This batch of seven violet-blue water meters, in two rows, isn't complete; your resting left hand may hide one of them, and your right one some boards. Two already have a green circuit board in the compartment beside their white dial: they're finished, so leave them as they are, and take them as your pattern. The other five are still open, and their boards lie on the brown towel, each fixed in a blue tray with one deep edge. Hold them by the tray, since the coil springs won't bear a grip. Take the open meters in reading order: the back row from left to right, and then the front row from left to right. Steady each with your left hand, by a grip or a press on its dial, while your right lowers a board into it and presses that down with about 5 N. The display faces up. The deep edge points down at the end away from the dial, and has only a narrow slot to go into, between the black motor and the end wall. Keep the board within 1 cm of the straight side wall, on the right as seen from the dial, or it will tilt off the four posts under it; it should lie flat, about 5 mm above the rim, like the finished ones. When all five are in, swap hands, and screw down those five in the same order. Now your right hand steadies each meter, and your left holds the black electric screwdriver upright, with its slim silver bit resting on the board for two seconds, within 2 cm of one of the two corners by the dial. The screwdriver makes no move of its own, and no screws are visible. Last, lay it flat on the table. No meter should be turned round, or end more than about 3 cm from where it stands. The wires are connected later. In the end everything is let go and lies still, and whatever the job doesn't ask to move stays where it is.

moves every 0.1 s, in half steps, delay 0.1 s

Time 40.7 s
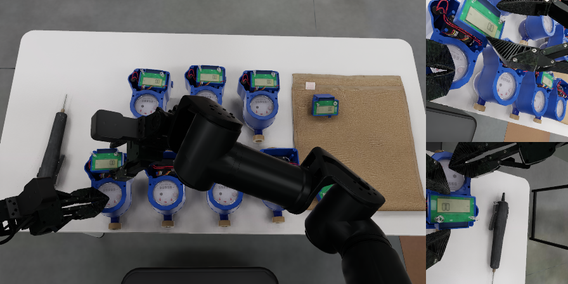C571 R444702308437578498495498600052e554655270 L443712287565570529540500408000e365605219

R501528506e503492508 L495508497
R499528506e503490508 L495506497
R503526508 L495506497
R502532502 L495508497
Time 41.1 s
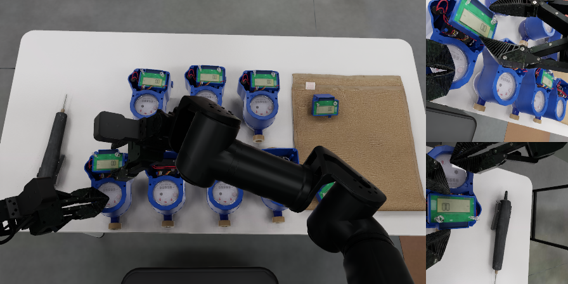C571 R444707309437577498494498600052e555654270 L443712287565570529540500408000e365605219

R504536499 L495508497
R504534499 L493506497
R504528499 L493506497
R504516499 L493508497
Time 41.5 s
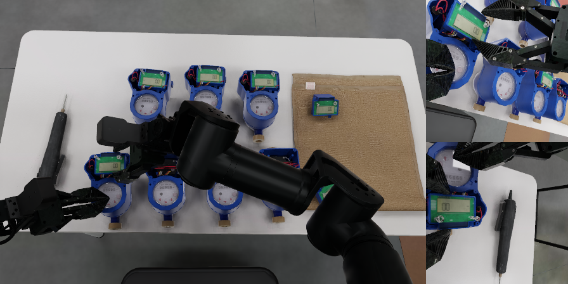C571 R444713309437577498494498600052e555655269 L443712287565570529540500408000e365605219

R502508500e503494506 L493508497
R502504500e503492508 L493506497
L493506497
L493506497
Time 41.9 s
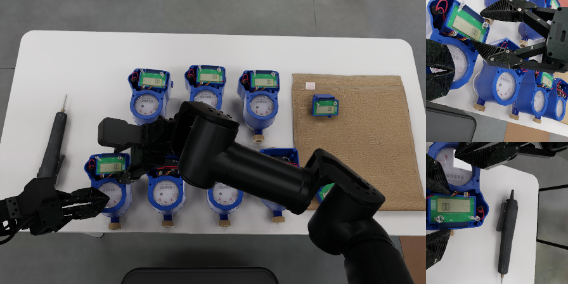C571 R444713309437578498495498600052e555655270 L443713287566570529540500408000e365605219

L493506497
L493506497
L493506497
L493506497
L493506497
L493506497
L493506497
L493506497
R500500500500500500514 L493506497
R500500500500500500511 L493506497
R498490498500500500505 L493506497
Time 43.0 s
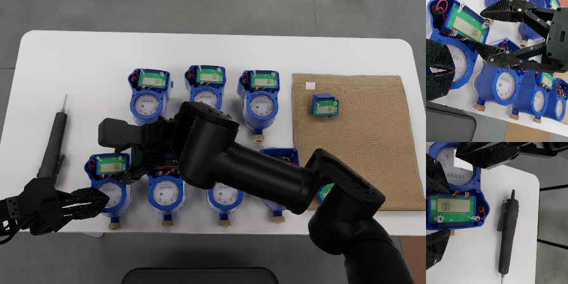C571 R444714309437578498495498600057e555655270 L443713287566570529540500408000e365605219

R493478495 L493506497
R480466491500498500482 L493506497
R470460489500498502483e481480517 L493506497
R472472488500498502469e486482514 L493506497
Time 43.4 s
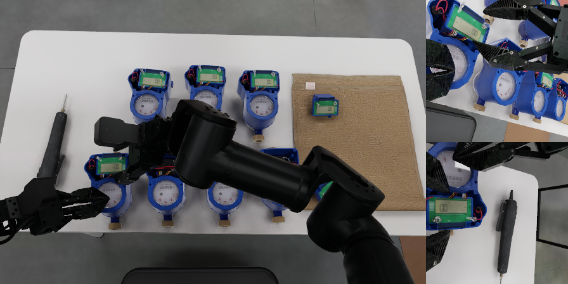C571 R443710308438578498495498600052e554654271 L443713287566570529540500408000e365605219

R483488495500498500477 L493506497
R487500492500500500469 L493506497
R489504494500500500478 L493506497
R493514493498498500477 L493506497
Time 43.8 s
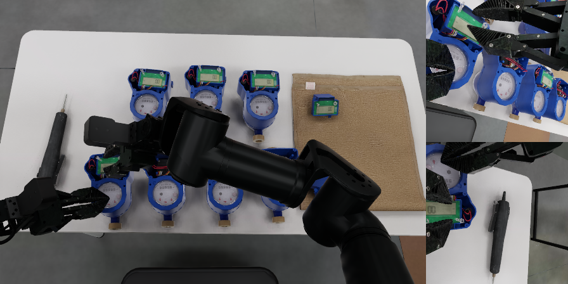C571 R440708307438578498495498600015e552652272 L443713287566570529540500408000e365605219

R497520494498498500486 L493506497
R503522495500500500494 L493506497
R505516495 L493506497
R504510497e509494505 L493506497
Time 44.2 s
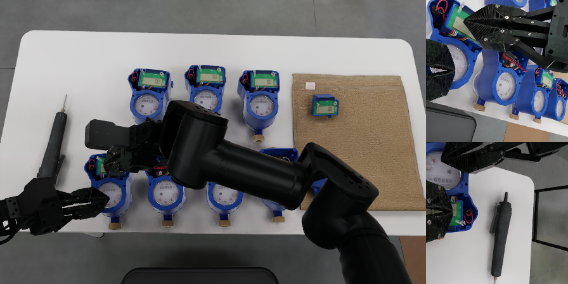C571 R440711307438578498494498600000e552652272 L443713287566570529540500408000e365605219

R504508497e507492507 L493506497
R504508497 L493506497
R504506497 L493506497
R504506497 L493506497
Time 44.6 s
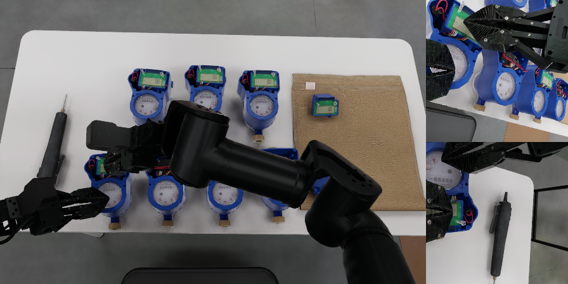C571 R440711307437578498494497600000e553652273 L443712287566570529540500408000e365605219

R504508497 L493506497
R504506497 L493506497
R504506497 L493506497
R504506497 L493506497
R504506497 L493506497
R504506497 L493506497
R504506497 L493506497
R504506497 L493506497
R502494498 L495504497
R500482498 L495504497
R516468497500498500514 L498498498
R526456498505496503506 L498492498
R561458502511494502508 L498484498
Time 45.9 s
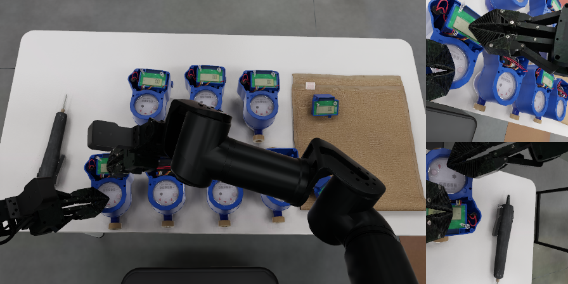C571 R444708306439579498493498600006e559650273 L442712287565571528540500408000e365604219

R588466496514490502500 L500476500
R617478495516488501511 L509474503
R626486492519486503510 L513474506
R633490493518486501515 L519478505
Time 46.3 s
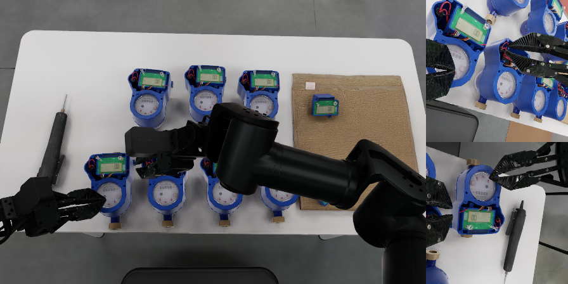C571 R463705305438579501487489599012e576647270 L442710286564572528540499408000e365602219

R632492487518484501511 L523480506502504498500
R630490489518486501515 L534478507
R634494488518486499510 L538476508502504498500
R632494487518486499515 L546476507504506497500
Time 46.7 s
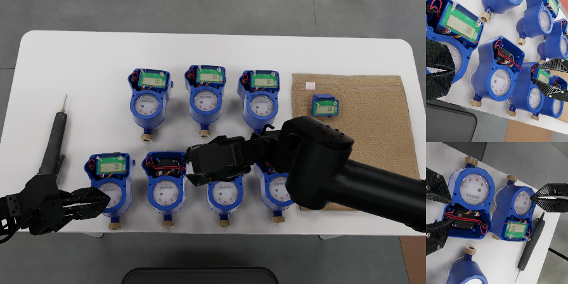C571 R491704303438579505478477595028e602639258 L446708286564572526539499408000e365602219

R634494488516486499511 L548478508504506497500
R636494488516486499515 L556482507504506497500
R636496492518488499511 L560484508502508498500
R636500492516488499514e547446413 L564486508502508498500
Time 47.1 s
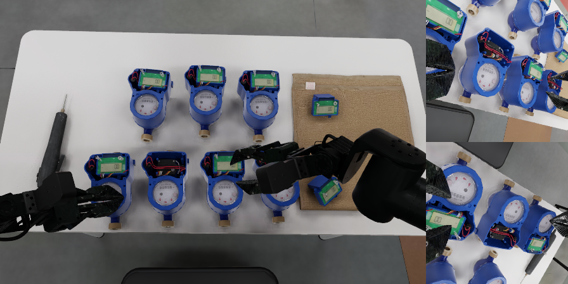C571 R522704301438578508467464587045e621626239 L455706287565572524535499406000e365608221

R636500492516488499510 L562486510504508497500
R637506496518490499513 L560488508504508497500
R637510498518488499509 L556488507504506497500
R637522494518488497510 L552486508504506497500
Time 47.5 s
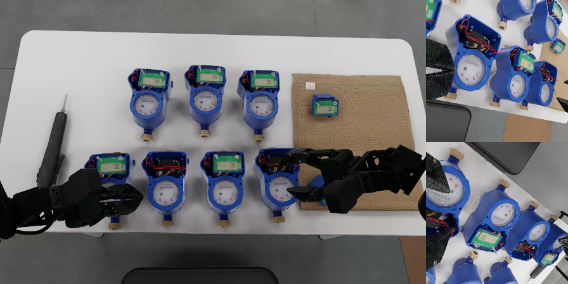C571 R549705299437577512459454579059e627617227 L466706287566572521531499405000e366618224

R635530494518488497507 L546486507502506498500
R631540493516488499506 L540488508
R631546495516488499500 L535488506504504497500
R609546496514490498500 L527488506
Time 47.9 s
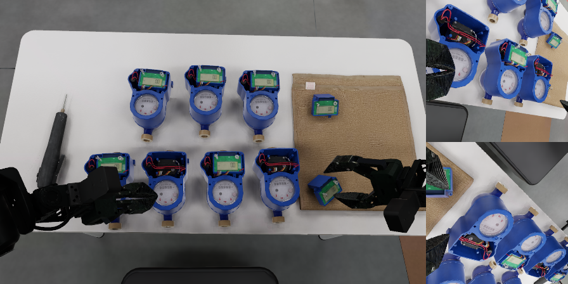C571 R576713297436575516452445568067e627616225 L473706288567572519529499404000e368625227

R589542500510492498500 L523490504
R553528502508494501500 L517490503
R532514507506496501500 L514490502
R507502507e493520507 L509492503
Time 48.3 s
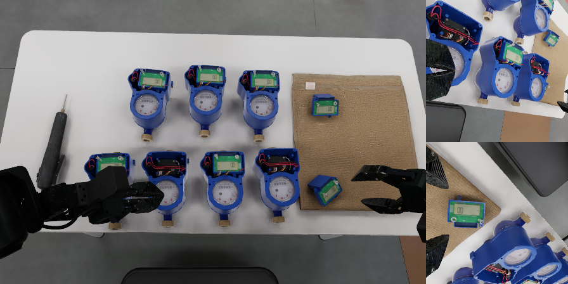C571 R591720295437576517448442563067e626621229 L475706288567572520528500404000e369628228

R495496509e496514503 L509492503
R491494506 L507492503
R490496504 L504492501
R490496504 L504492501
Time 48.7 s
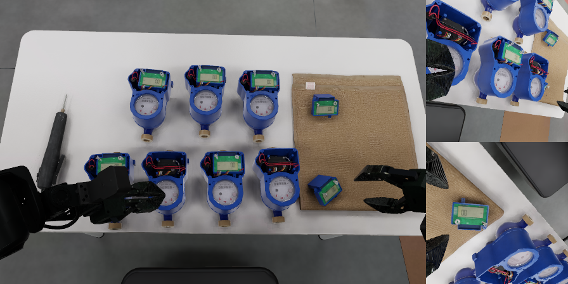C571 R591720296437575517448442563067e625623229 L476706288567571520528500404000e369628228

R490496504 L504492501
R494496501 L504494501
R494498501 L502494502
R496498501 L502496502
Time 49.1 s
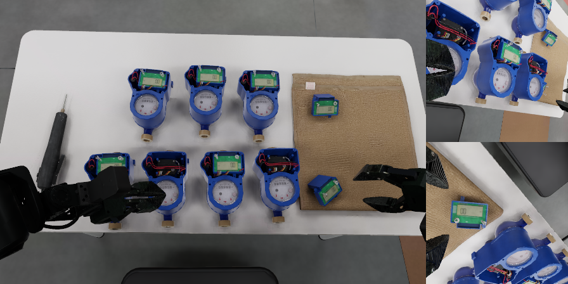C571 R590720296436575517448442562067e625623229 L476705288568571520528500404000e369628228

hold
hold
hold
R494506503500502500500
R487512504498506500500
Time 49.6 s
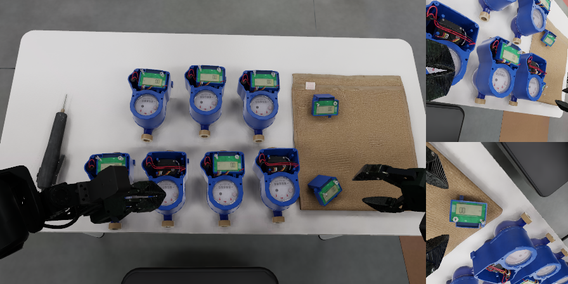C571 R590720297436575518448441562067e625623229 L476705289568571520528500404000e369628228

R468530503496510501500
R457544499494512499500
R457546495494508499500
R461540498
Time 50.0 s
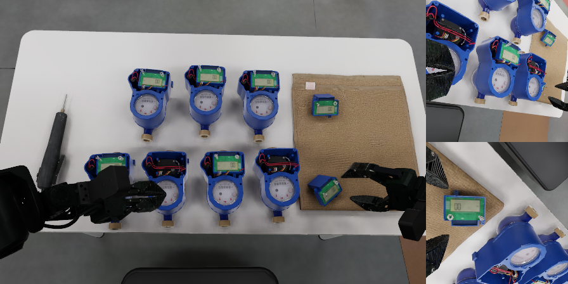C571 R583727299438576521453443568067e625625229 L476705289568571520528500404000e369628228

R472530501
R482522501
R494512499
R500506498
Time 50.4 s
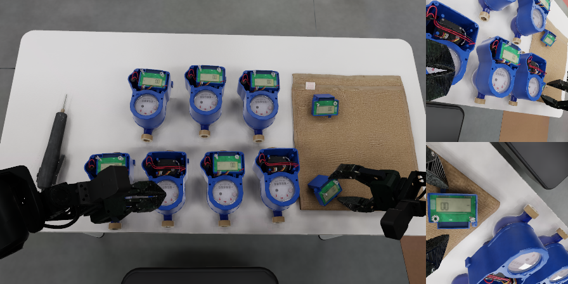C571 R579731299438575520453443568067e624627230 L476705289568571520528500404000e369628228

R501504496
R501504496
R501502496
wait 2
R502502498500500500475
R502500498500500500475
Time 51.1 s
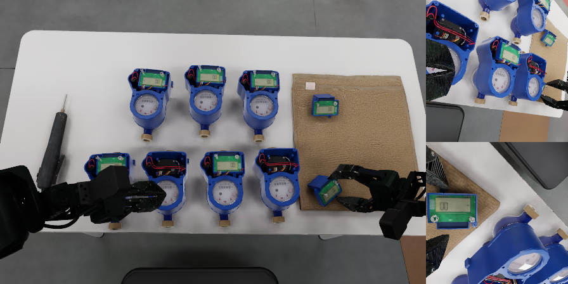C571 R579731299438576520453443568065e624628230 L476705289568571520528500404000e369628228

R500500500500500500480
R500500502500500500491
R500500502500500500491
R500498502500502500491
R500486502
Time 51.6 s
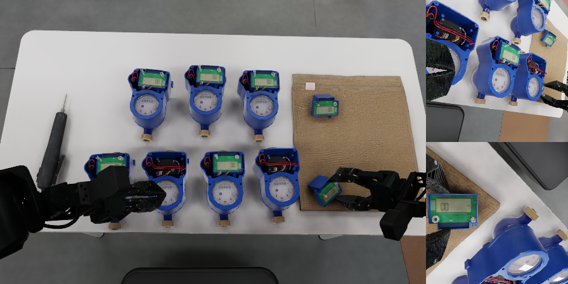C571 R579731299438576520453443568053e624627229 L476705289568571520528500404000e369628228

R502474500
R500440500498502500490
R497410505496506499490
R485380510491510497490
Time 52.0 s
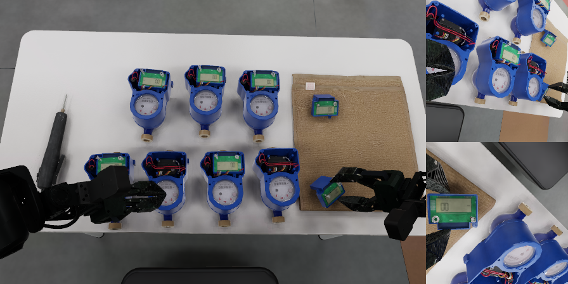C571 R579724298439577519454446571053e626622226 L476705289568571520528500404000e369628228

R475366506487514496490
R453368510487514496490
R435382509487514496490
R398414510485514496490
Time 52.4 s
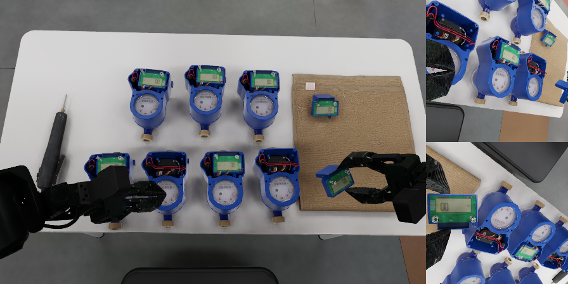C571 R572698299444581517463457582053e629608220 L476705289568571520528500404000e369628228

R379444514485514496490
R356468513488512498490
R352482514488512498490
R348488513488512498490
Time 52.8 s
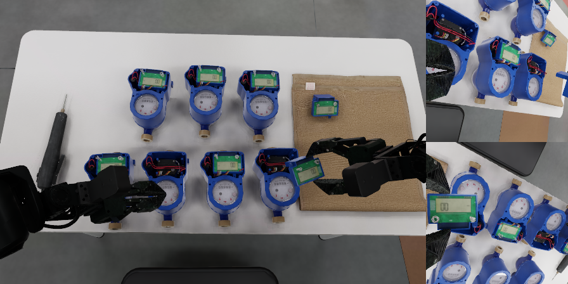C571 R548692302450586514472469591053e626613226 L476705289568571520528500404000e369628228

R348488515488512498490
R346486515488512500490e423628614
R348488515486512500490e396620620
R346490511484514503490
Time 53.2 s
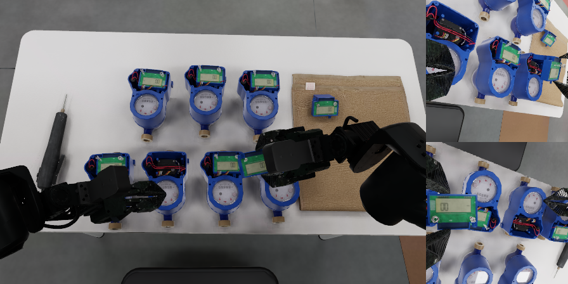C571 R520692305454588509482480596053e613633247 L476705289568571520528500404000e369628228

R350492512486512498490
R354498514485512496490 L500510500
R357504515485512496490 L500520500
R383524513487512496490 L498538498
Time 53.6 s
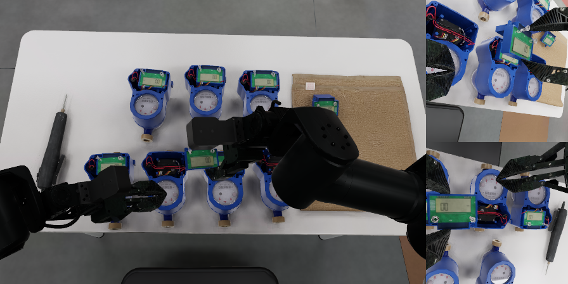C571 R495692307456590504490491599053e590643266 L476705289568571520528501404000e369629228

R407542511489512496490 L497548496
R444542505491510497490 L495540495
R468530501494506499490 L493526493
R488514502 L493512497
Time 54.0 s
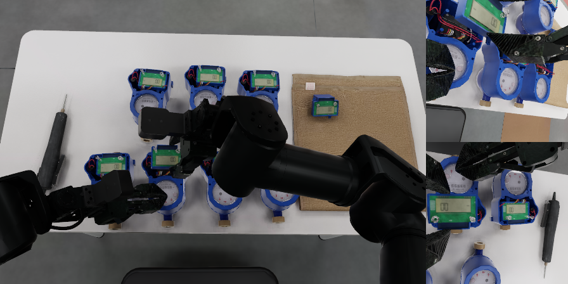C571 R478700309459591501498498600053e571647273 L476712289568571520528501404000e370632228

R494504501 L495506497
L496506499
L496506499
L496506499
L496506499
L496506499
L496506499
L496506499
L496506499
L496506499
L496506499
L496506499
R502500500501500496490 L496506499
R504500499503500491490 L496506499
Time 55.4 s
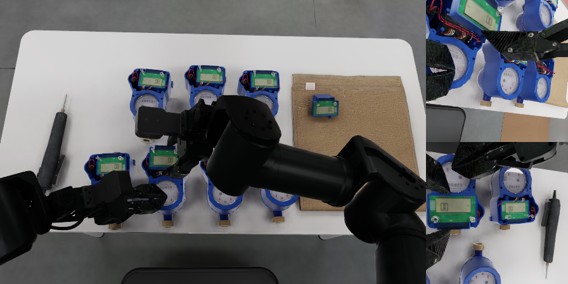C571 R478701309459591501499498600052e569647274 L476712289568570520528500404000e370632228

R502500500502500488490 L496506499
R504502499502500486490 L496506499
R504502499504500485490 L496506499
R506504499504500485490 L496506499
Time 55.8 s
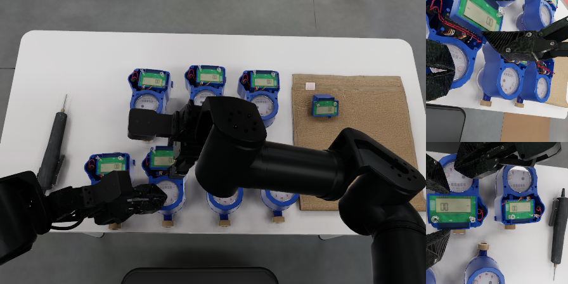C571 R479701309468595503499497600052e565644277 L476712289568570520528500404000e370632228

R504514499502500489490 L496506499
R502522500 L496506499
R502528502 L496506499
R501528504 L496506499
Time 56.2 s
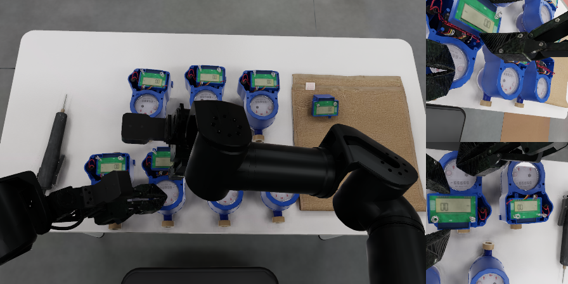C571 R479704309472596504499496600052e563643277 L476712289568570520528500404000e370632228

R501528508 L496506499
R501528506 L496506499
R502530502 L496506499
R502532500 L496506499
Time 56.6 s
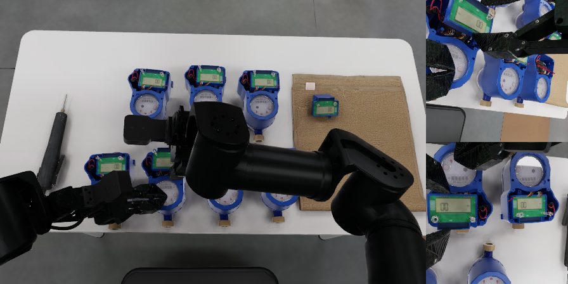C571 R478709310472596504499496600052e562646276 L476712289568570520527501404000e370632228

R504528499 L496506499
R504526497 L496506499
R504514497 L496506499
R504508499 L496506499
